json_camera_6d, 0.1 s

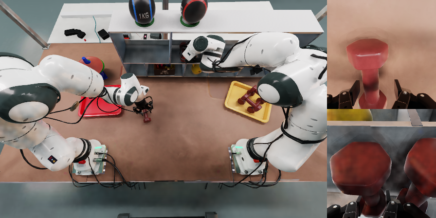R 213 -450 933, 8 -37 92, -100 1 9, 40. L -127 32 951, 21 59 78, 95 -31 -3, 63. Camera 935, -1 -35 -94
{"right": {"position": [0.213, -0.450, 0.933], "rotation": [0.045, 0.928, 0.369, -0.996, 0.011, 0.094], "gripper": 0.040}, "left": {"position": [-0.127, 0.032, 0.951], "rotation": [-0.226, -0.748, 0.624, 0.950, -0.310, -0.027], "gripper": 0.063}}

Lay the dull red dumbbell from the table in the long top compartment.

{"right": {"position": [0.215, -0.449, 0.932], "rotation": [0.045, 0.928, 0.369, -0.995, 0.010, 0.096], "gripper": 0.041}, "left": {"position": [-0.128, 0.032, 0.951], "rotation": [-0.228, -0.747, 0.624, 0.950, -0.311, -0.026], "gripper": 0.062}}
